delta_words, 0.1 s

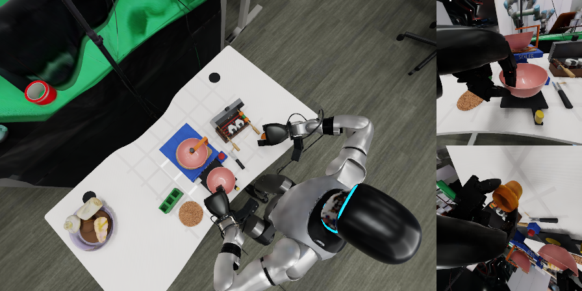R 212 869 245, -10 97 24, -90 2 -44, 50, tips -9 56 129, -3 118 127, -44 51 62. L 20 865 6, 12 96 23, 27 20 -94, 2, tips -13 -84 122, -10 -95 121, -52 -48 59. Camera 950, 0 97 24, 100 0 0

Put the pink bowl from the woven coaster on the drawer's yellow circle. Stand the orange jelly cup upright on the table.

R right 36 down 9 away 59 tipnear 1 cw 8 close 46t500500500i500500500 L right 2 up 2 away 1 cw 1 close 2
